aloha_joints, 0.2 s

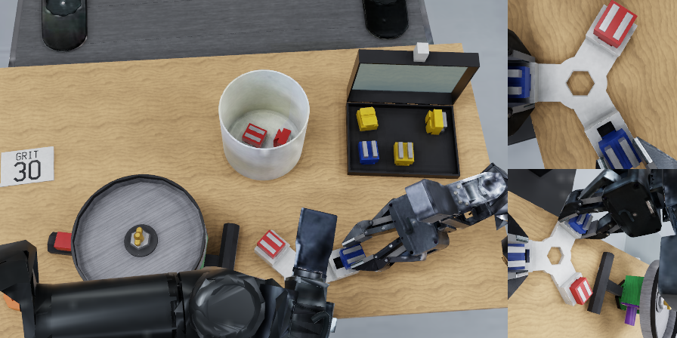R joints -17 -39 39 -65 -6 -25 73, 332 -180 56, -20 79 -59, 97 24 -1, 28. L joints -43 11 -94 -89 115 18 73, 251 -84 32, 16 -5 -99, -27 -96 1, 40. Camera 121 -14 895, 39 -3 -92, -7 -100 0
[-0.746, 0.200, -1.636, -1.553, 2.009, 0.312, 1.278, 0.37, -0.298, -0.683, 0.683, -1.132, -0.108, -0.443, 1.269, 0.26]

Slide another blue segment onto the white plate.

[-0.746, 0.200, -1.636, -1.553, 2.009, 0.312, 1.278, 0.00, -0.279, -0.689, 0.683, -1.177, -0.104, -0.410, 1.243, 0.00]
